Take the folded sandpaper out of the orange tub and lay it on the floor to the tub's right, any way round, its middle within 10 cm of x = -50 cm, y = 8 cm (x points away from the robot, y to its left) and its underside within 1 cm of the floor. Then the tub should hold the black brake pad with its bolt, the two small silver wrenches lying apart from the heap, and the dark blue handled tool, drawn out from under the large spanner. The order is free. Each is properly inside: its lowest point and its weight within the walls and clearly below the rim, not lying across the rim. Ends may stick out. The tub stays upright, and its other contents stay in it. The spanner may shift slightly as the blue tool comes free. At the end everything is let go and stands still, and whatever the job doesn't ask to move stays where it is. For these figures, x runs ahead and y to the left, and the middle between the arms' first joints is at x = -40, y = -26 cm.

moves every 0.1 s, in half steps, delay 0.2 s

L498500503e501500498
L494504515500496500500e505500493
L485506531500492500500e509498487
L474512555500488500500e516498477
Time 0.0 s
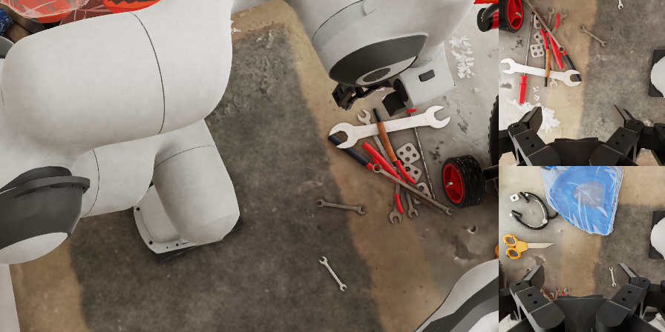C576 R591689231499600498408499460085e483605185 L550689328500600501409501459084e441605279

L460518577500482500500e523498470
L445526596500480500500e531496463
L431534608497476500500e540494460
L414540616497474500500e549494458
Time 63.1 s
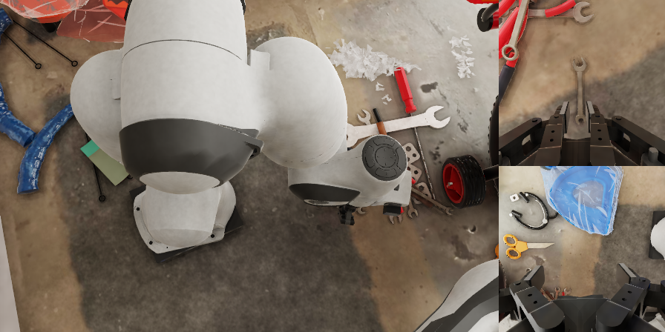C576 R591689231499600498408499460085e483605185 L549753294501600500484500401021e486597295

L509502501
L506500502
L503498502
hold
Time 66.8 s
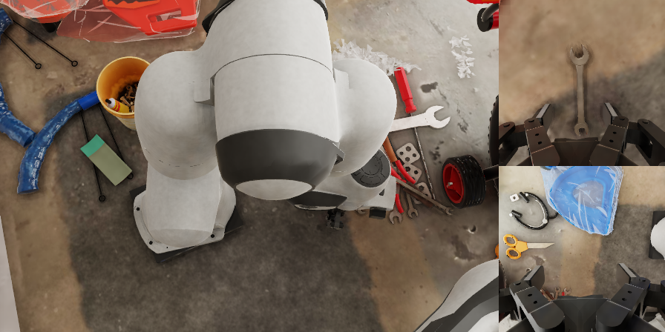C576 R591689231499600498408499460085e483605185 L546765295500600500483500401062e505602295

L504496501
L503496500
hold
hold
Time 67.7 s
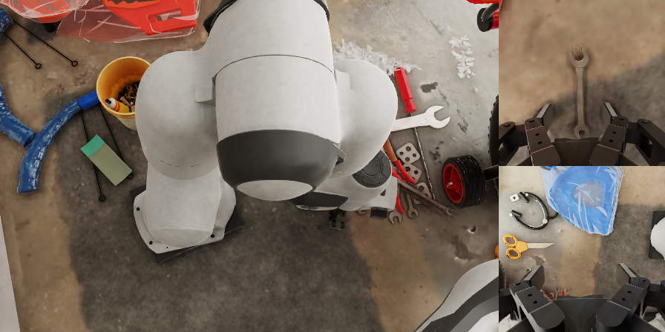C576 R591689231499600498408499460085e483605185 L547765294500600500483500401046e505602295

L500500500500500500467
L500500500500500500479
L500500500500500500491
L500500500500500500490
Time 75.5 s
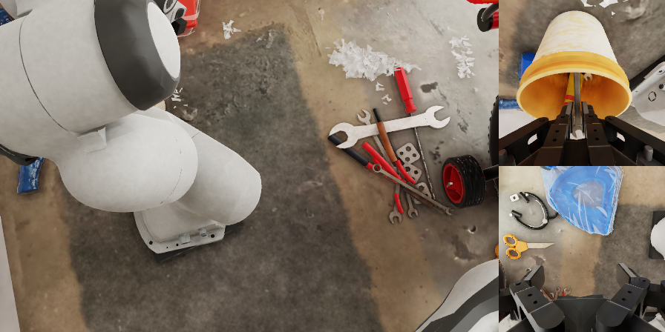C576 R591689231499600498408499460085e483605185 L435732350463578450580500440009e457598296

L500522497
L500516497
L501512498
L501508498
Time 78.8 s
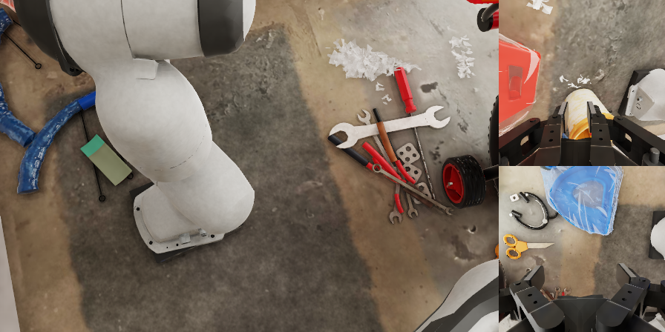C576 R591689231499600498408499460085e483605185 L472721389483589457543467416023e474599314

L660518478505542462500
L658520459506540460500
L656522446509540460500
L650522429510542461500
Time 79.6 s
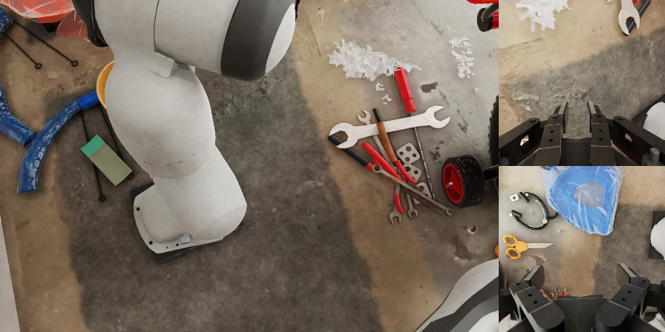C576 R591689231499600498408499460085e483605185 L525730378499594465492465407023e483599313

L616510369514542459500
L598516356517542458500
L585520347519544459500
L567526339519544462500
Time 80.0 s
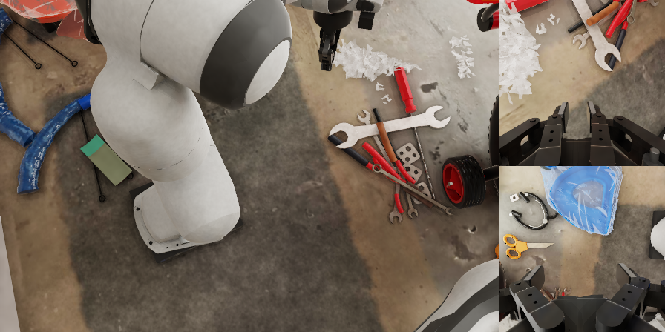C576 R591689231499600498408499460085e483605185 L546734360510595470466475409023e483598309

L554528333519542462500
L531538351519538467500
L513550370517534473500
L493550417513524482500
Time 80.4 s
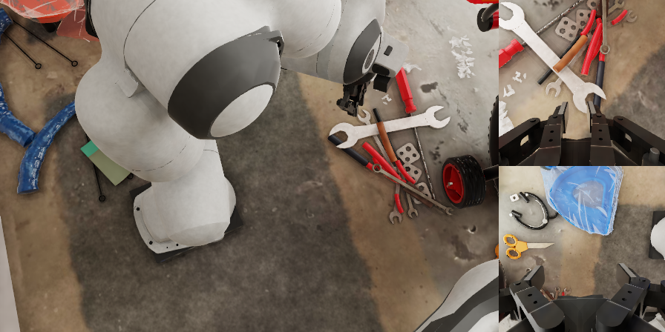C576 R591689231499600498408499460085e483605185 L559741336521595475445490417023e484597305

L482548456510516490500
L482534490508508496500
L489518509506506499500
L495506514
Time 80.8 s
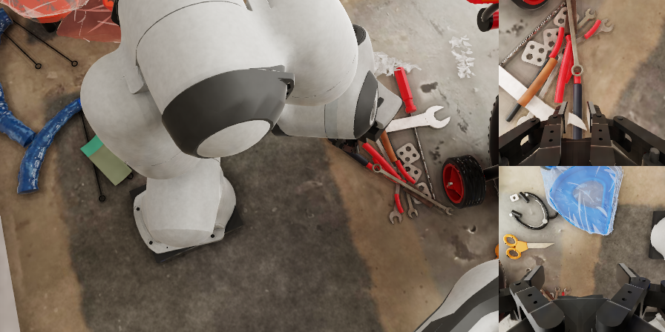C576 R591689231499600498408499460085e483605185 L558749323526594477438498422023e488598302

L501496513
L504494512
L502494511
L501496508
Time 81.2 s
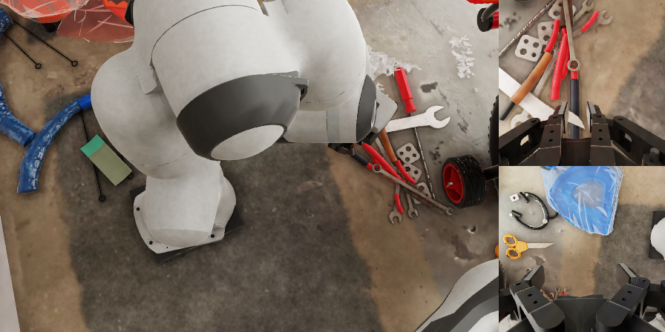C576 R591689231499600498408499460085e483605185 L557750324526594477437498422023e490598302

L499496504
hold
hold
hold
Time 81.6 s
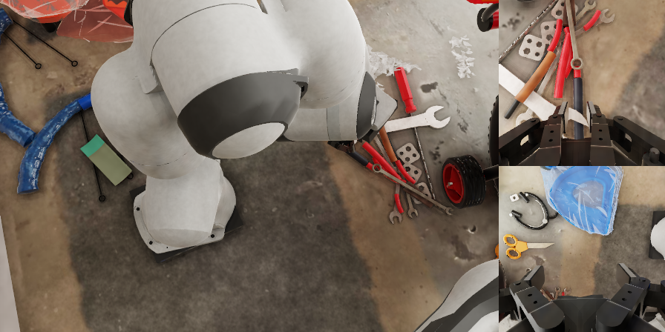C576 R591689231499600498408499460085e483605185 L557750325526594478436500423023e490598302

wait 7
L509518494
L514534490
L520548489
L516548494500498503500
L518554498501498506500
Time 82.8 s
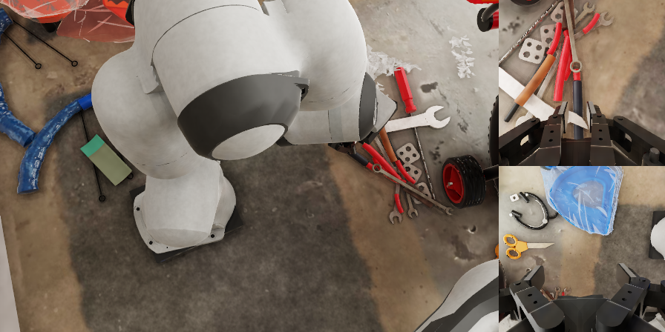C576 R591689231499600498408499460085e483605185 L558751324529593478436501423023e493599302

L520552497501498506500
L519550494
L517548493
L515540493
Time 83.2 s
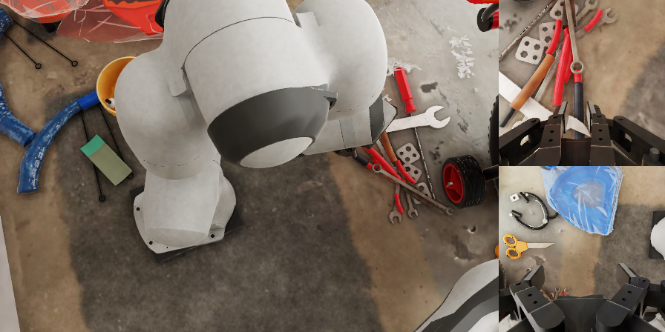C576 R591689231499600498408499460085e483605185 L559755323528594479436502423023e499600301

L513538495
L515536493
L513536492
L511534491
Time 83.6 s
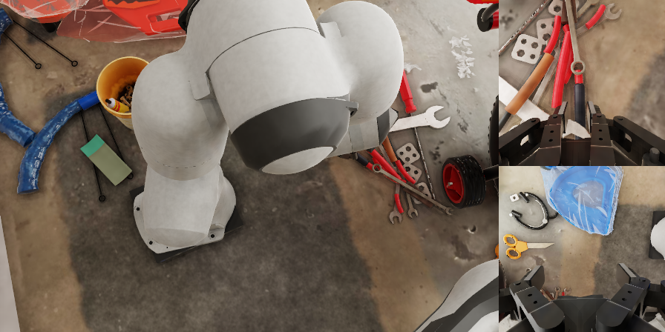C576 R591689231499600498408499460085e483605185 L560758323527594479436502423023e504602300

L511534491
L510530492
L510528492
L510524492
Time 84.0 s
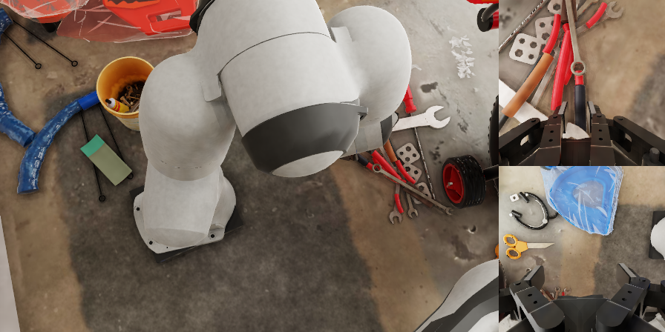C576 R591689231499600498408499460085e483605185 L561759323527594479436502423023e506603300

L510522492
L507522493
L507522493
L506522495
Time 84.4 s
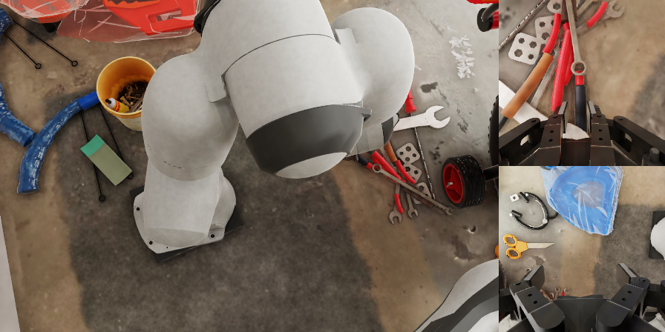C576 R591689231499600498408499460085e483605185 L561760323527594479436502423023e507604300

L506516499
L503510502
L502502504
L500496503
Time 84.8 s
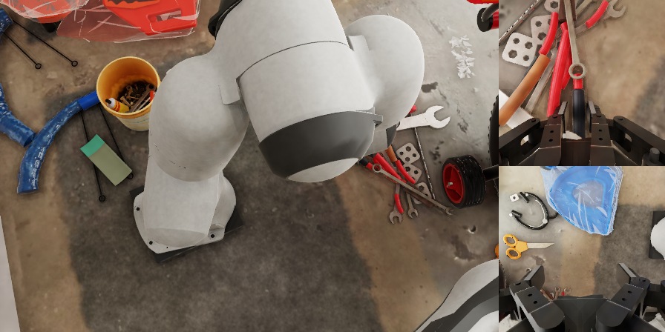C576 R591689231499600498408499460085e483605185 L562763322526594479436500423023e510605299

L499492502
L499492502
L500492500
L498492499
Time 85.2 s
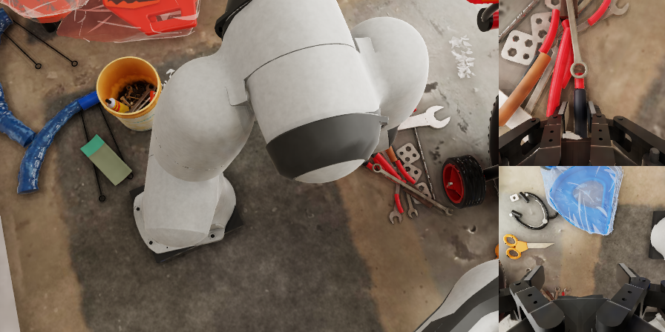C576 R591689231499600498408499460085e483605185 L562763322526594479437500423023e512605299

L500492497
L500492497
L500492497
L500492497
L500494497
L497496498
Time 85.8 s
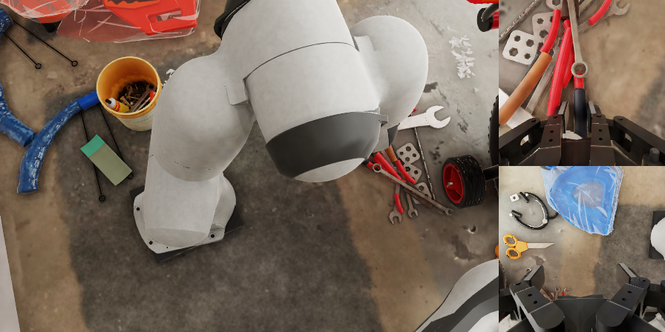C576 R591689231499600498408499460085e483605185 L563763322527594479437500423023e511605299

L494498498
L492500497
L494502498
L496502499
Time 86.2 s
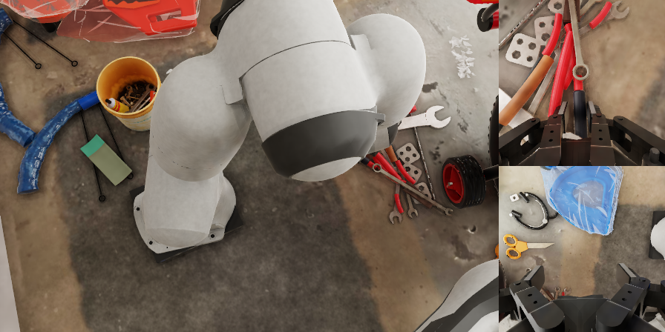C576 R591689231499600498408499460085e483605185 L562762322527594478437500422023e510605299

hold
hold
hold
L500500500500500500476
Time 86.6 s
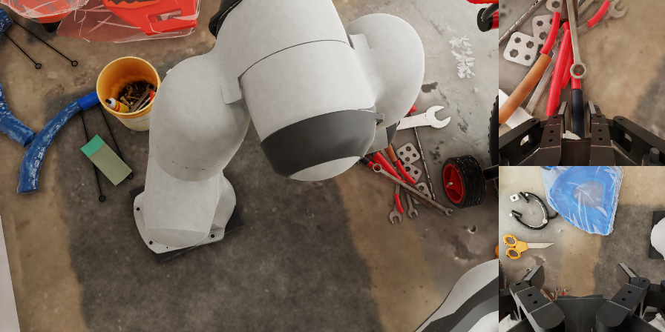C576 R591689231499600498408499460085e483605185 L562762322527594478437500423023e510605299

L500500500500500500476
L500500500500500500477
L499502502499500502484
L500502500500500500484
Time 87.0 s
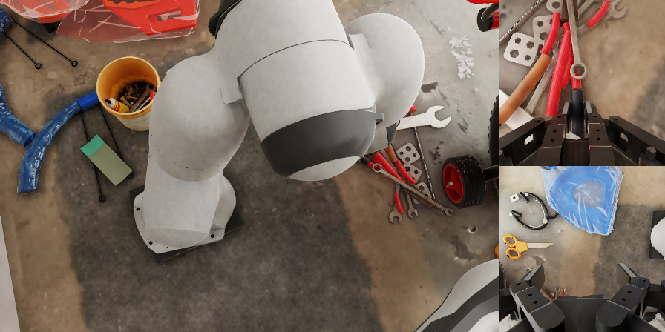C576 R591689231499600498408499460085e483605185 L562762322527594478437500423016e510605299

L500502500500500500484
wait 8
L500498500
L500496500
L493494493
L488494486
L477492474
L469492464
L462492456
L461492455
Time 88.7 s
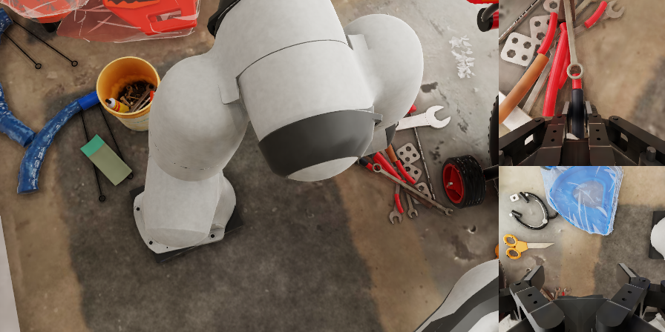C576 R591689231499600498408499460085e483605185 L561762320527594478437500422016e509604299

L470490467
L482490477
L491490489
L498490496
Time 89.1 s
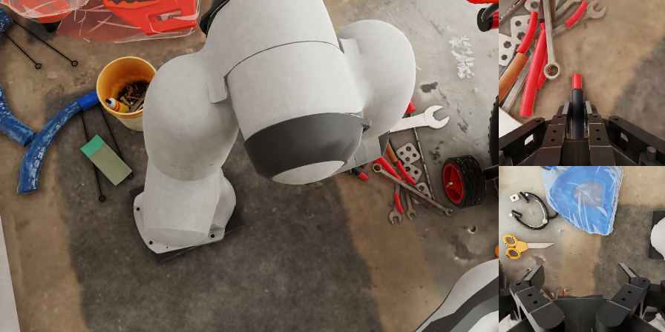C576 R591689231499600498408499460085e483605185 L556762315527594477437499423016e507603298

L500490497
L500490497
L501492496
L501492496
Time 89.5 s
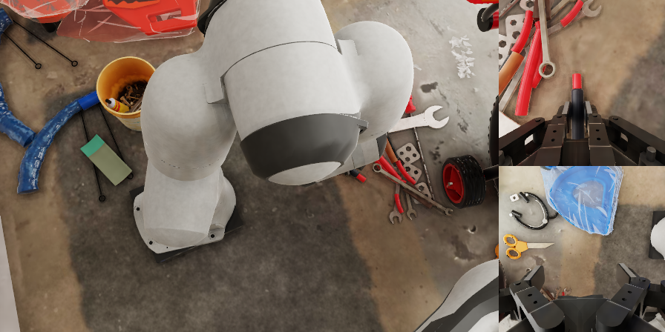C576 R591689231499600498408499460085e483605185 L556762315527594478436500423016e506603298

L501496498
hold
hold
hold
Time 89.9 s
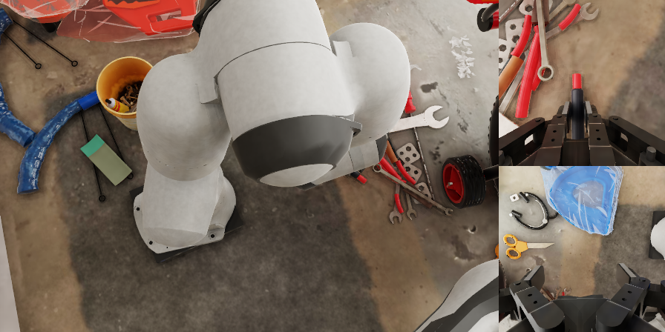C576 R591689231499600498408499460085e483605185 L556761314527594478436501423016e505602298

hold
hold
hold
hold
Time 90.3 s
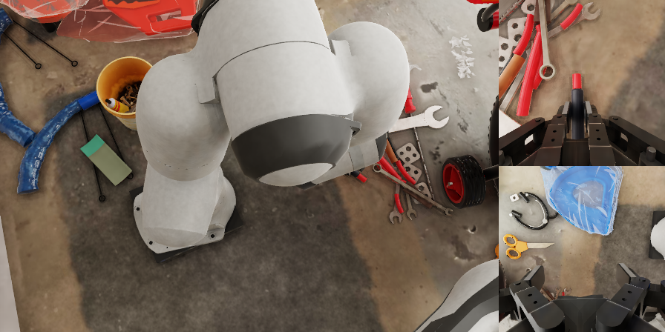C576 R591689231499600498408499460085e483605185 L556761314527594479437500422016e505602298

L500478500
L500454500
L488418521498494506490
L474386540495488507490
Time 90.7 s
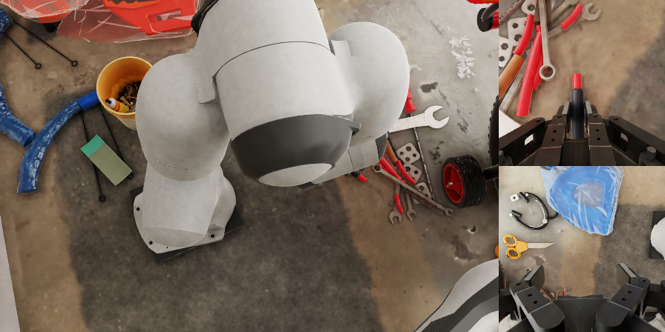C576 R591689231499600498408499460085e483605185 L556759315525594479437499422016e500601299

L446382584490472510490e277466525
L418386623488458514490e285476508
L389394652486448520490e305488485
L365402671484440526490e338496462
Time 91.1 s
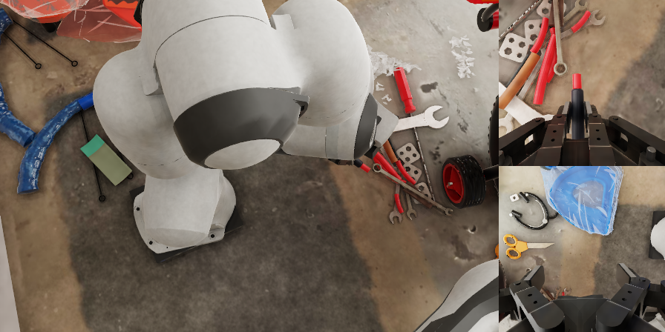C576 R591689231499600498408499460085e483605185 L554749321521595478443494418016e485598300

L346408670488438531490e372502442
L342414658490438532490
L349422631491444530490
L356428611493448531490
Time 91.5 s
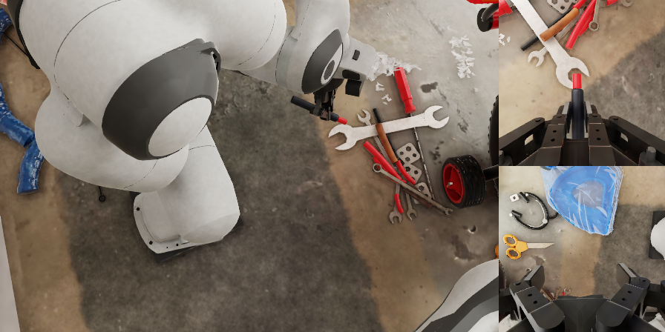C576 R591689231499600498408499460085e483605185 L531734348515596476476480405016e465597296

L351432598493450534490
L342432589495450535490
L332430580495448535490
L324428570497448535490
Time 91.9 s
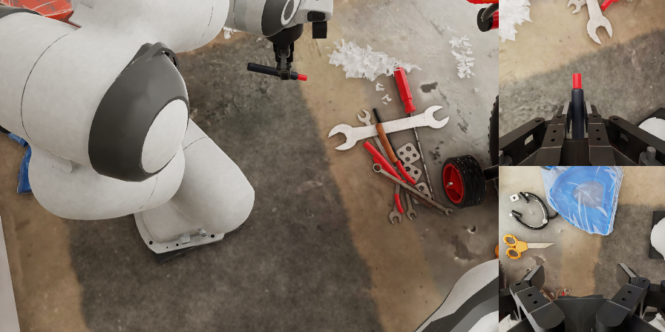C576 R591689231499600498408499460085e483605185 L513725360508597475502475403016e459598289

L317428552497448535490
L314426538499448536490
L310434516499448536490
L309442498502446536490
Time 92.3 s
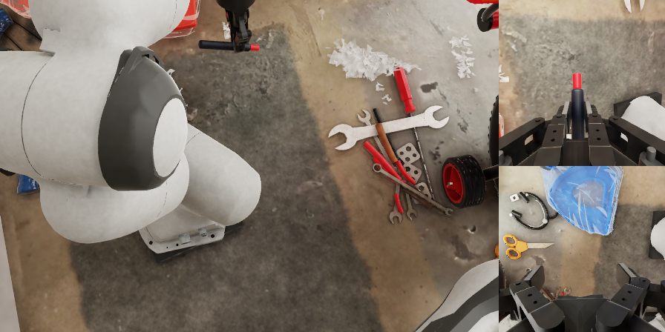C576 R591689231499600498408499460085e483605185 L487716369499597474533476409016e458599282

L311472470504444537490
L313496447505444538490
L331524428505448535490e511518432
L348542413506450533490e515518437
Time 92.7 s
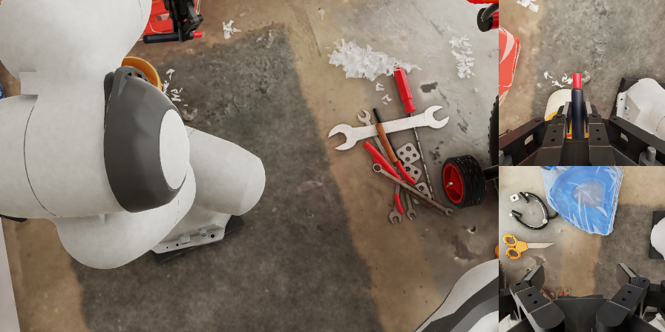C576 R591689231499600498408499460085e483605185 L456710366488596473564487424016e459601274

L386544422506462526490
L417538441507472522490
L450522467505484513490
L469508485505492511490
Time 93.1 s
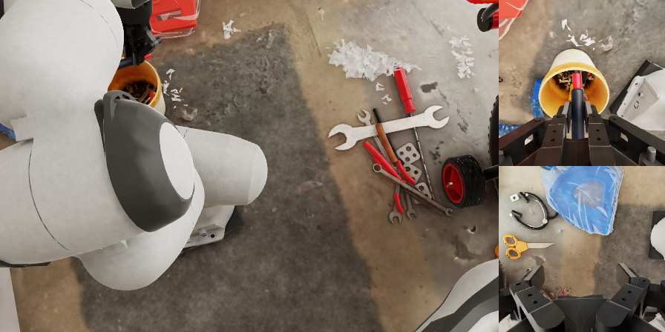C576 R591689231499600498408499460085e483605185 L440716356483594471578495438016e460602268

L479500495504498508490
L481498499503500507490
L481498499503500507490
L482498497503500507490
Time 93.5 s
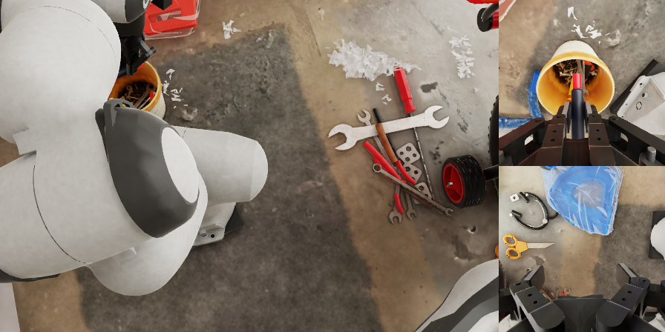C576 R591689231499600498408499460085e483605185 L439718354483594471581497441016e461603266

L483498496
L488498496
L495498497
hold
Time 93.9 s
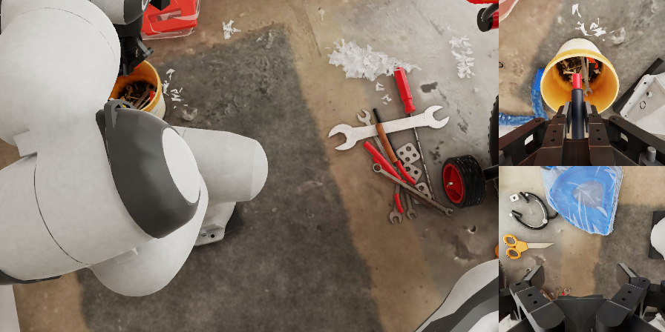C576 R591689231499600498408499460085e483605185 L436717354480594472581499441016e462603266

hold
hold
hold
hold
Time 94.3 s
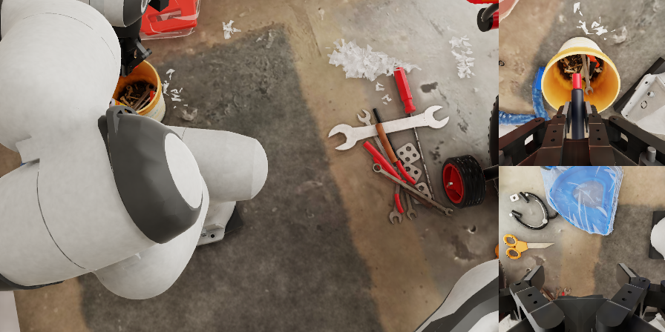C576 R591689231499600498408499460085e483605185 L436717354480594473581500441016e462603265

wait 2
L497522500
L497542500
L497564500
L496576499
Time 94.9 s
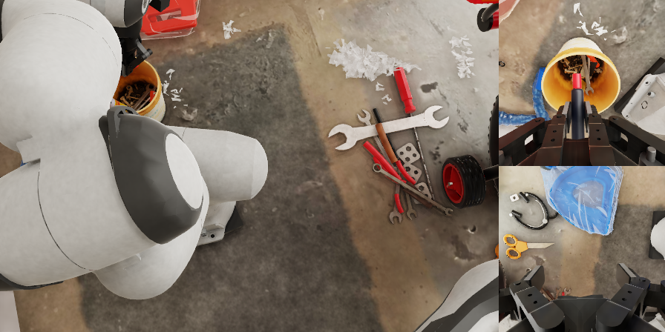C576 R591689231499600498408499460085e483605185 L436718354480594474580501440016e462603266

L494576498494498501490
L492566501493498500490
L489550502492498501490
L488542504494498501490
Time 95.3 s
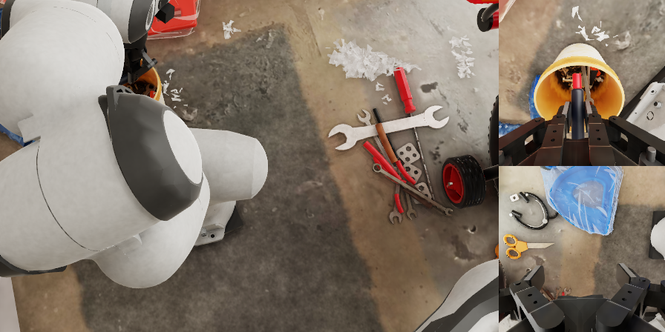C576 R591689231499600498408499460085e483605185 L438728354480595475580501440016e462601270

L488536504
L489532505
L490532503
L492530501
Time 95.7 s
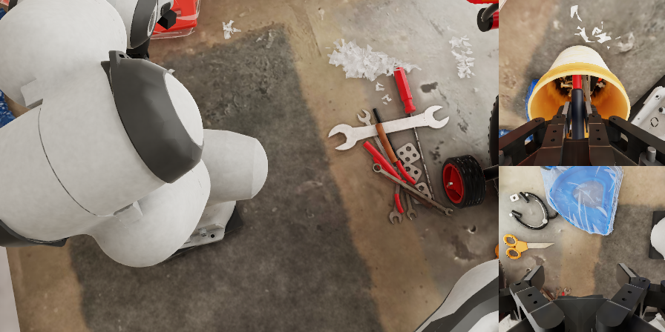C576 R591689231499600498408499460085e483605185 L437732354480595475580501440016e463599277

L492532501
L490530500
L490524500
L490518500494498501490
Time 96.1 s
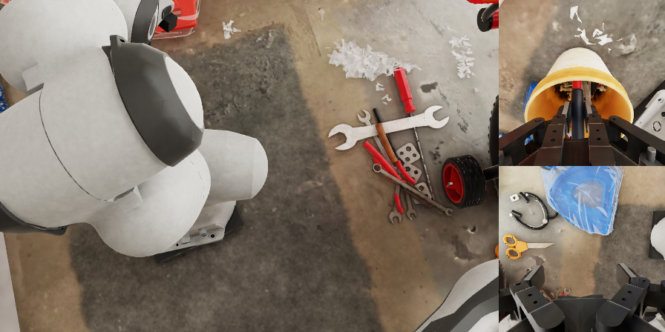C576 R591689231499600498408499460085e483605185 L437735354480595475580500440016e463599279

L490514503
L490512503
L489510505
L491508506
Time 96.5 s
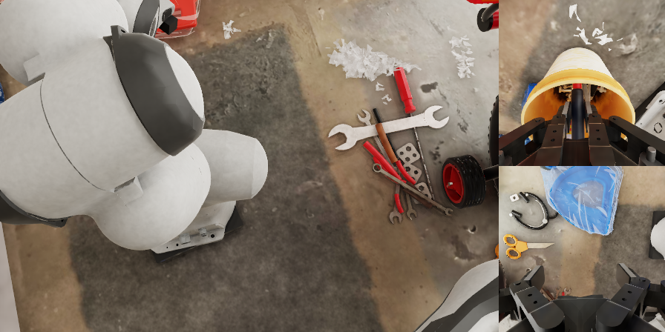C576 R591689231499600498408499460085e483605185 L437736354481595474580500440016e463598282

L493506507
L494502508
L497500508
L499498504
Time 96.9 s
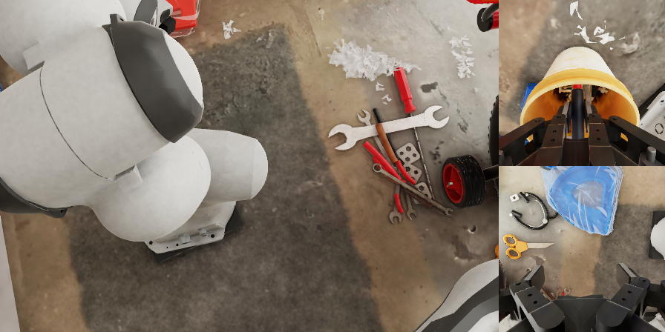C576 R591689231499600498408499460085e483605185 L436737354480594472580499441016e462598284

Le491502491
L502498497
L502498497
L502496497
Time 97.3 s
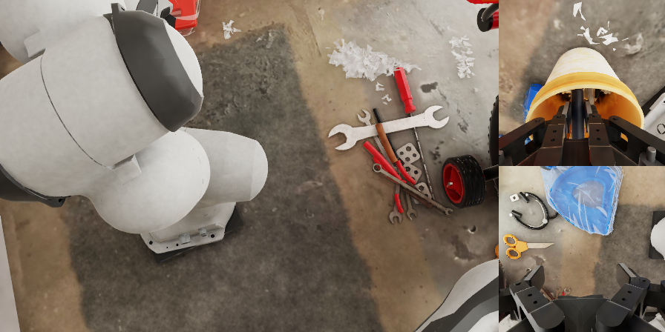C576 R591689231499600498408499460085e483605185 L436738355480594472580499441016e462598286

L502494497
L502494497
L502494497
L502494497
L502494497502500501514
L504494498502500501512
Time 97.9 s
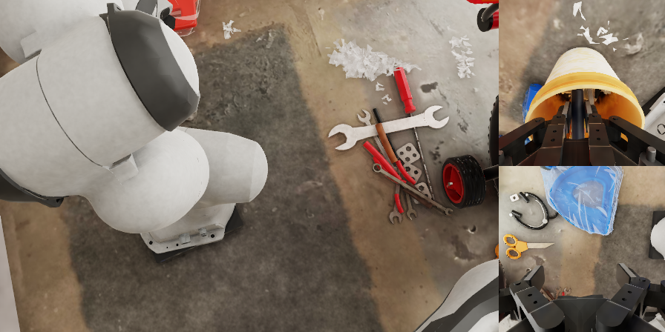C576 R591689231499600498408499460085e483605185 L436738355480594472580499441016e461598286

L504470498500500500512
L505446496501500498505
L506408499
L507376505
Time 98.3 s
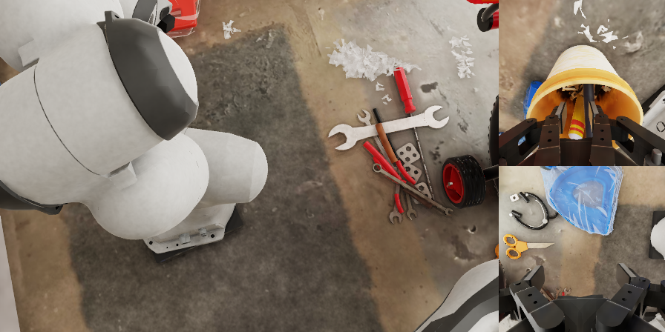C576 R591689231499600498408499460085e483605185 L435733354479593471581500441027e461599279

L508376506
L513388506505502493500
L515432503503504492500
L516468502500504493500
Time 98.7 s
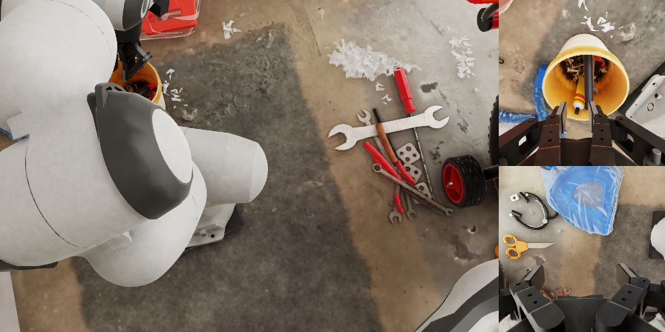C576 R591689231499600498408499460085e483605185 L434717354477593472581503442027e460603267

L514494500497504493500
L514506500496502492500
L514508500495502494500
L513508502495502494500
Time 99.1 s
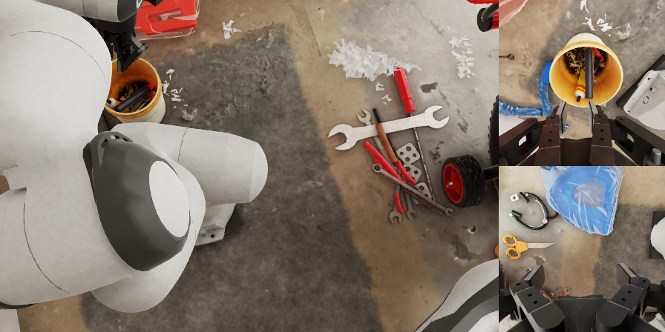C576 R591689231499600498408499460085e483605185 L434712354477594474581504442027e459606260

L509506501495502497500
L502506501
L497506500
L494504501
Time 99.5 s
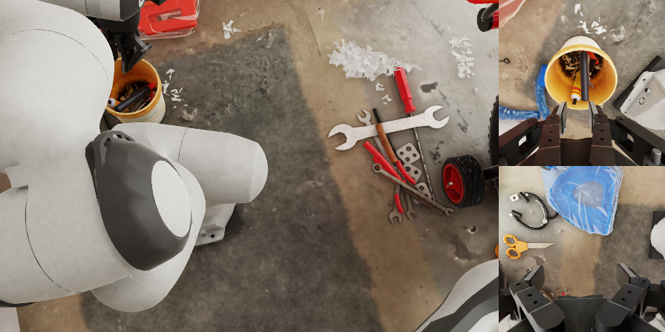C576 R591689231499600498408499460085e483605185 L437712354479594473580501441027e460605261

L493502503
L495498507
L497498508
L498498506
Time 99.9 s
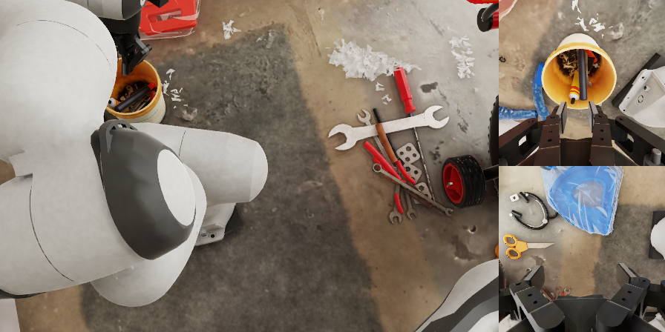C576 R591689231499600498408499460085e483605185 L436713354479594471581500441027e460604263

hold
hold
hold
hold
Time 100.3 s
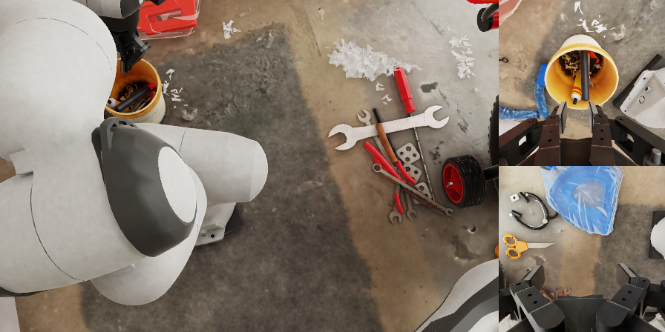C576 R591689231499600498408499460085e483605185 L436713354479594472581500441027e461604263

hold
hold
hold
hold
